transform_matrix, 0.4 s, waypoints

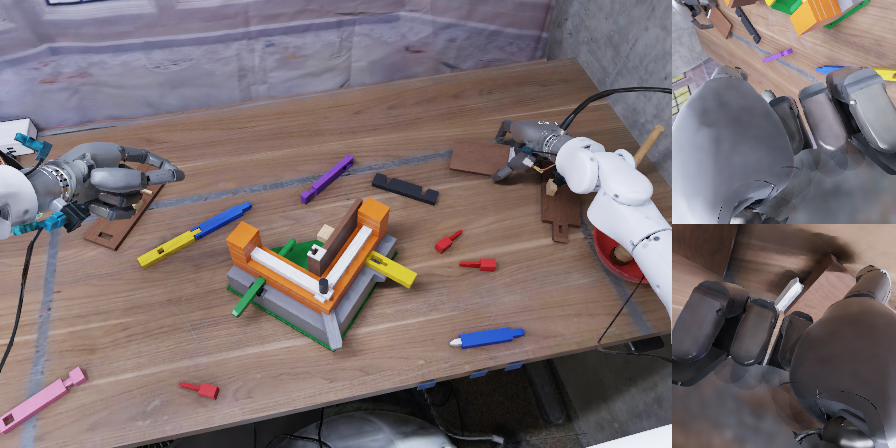R 698 -415 34, 23 13 -97, -89 44 -15, 82, tips -42 -112 249, -41 -212 250, -8 -135 151, 11 -139 143, 32 -146 135. L 565 204 306, 2 -89 -46, 74 32 -59, 26, tips -21 149 240, -20 182 239, 0 141 147, 18 144 139, 35 150 128. Camera 48 86 883, 55 -12 -83, -21 -98 0
right matrix: -0.403 -0.887 0.226 0.698 -0.890 0.438 0.131 -0.415 -0.215 -0.148 -0.965 0.034; gripper: 0.082; thumb: -0.042 -0.112 0.249; index: -0.041 -0.212 0.250; middle: -0.008 -0.135 0.151; ring: 0.011 -0.139 0.143; little: 0.032 -0.146 0.135
left matrix: -0.670 0.742 0.021 0.565 0.332 0.325 -0.886 0.204 -0.664 -0.586 -0.464 0.306; gripper: 0.026; thumb: -0.021 0.149 0.240; index: -0.020 0.182 0.239; middle: 0.000 0.141 0.147; ring: 0.018 0.144 0.139; little: 0.035 0.150 0.128

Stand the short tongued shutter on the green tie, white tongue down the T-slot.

right matrix: -0.406 -0.887 0.220 0.703 -0.889 0.439 0.130 -0.414 -0.212 -0.143 -0.967 0.014; gripper: 0.075; thumb: -0.041 -0.114 0.249; index: -0.041 -0.211 0.250
left matrix: -0.670 0.742 0.021 0.565 0.333 0.326 -0.885 0.204 -0.664 -0.586 -0.465 0.305; gripper: 0.029; index: -0.020 0.181 0.239; ring: 0.018 0.145 0.138
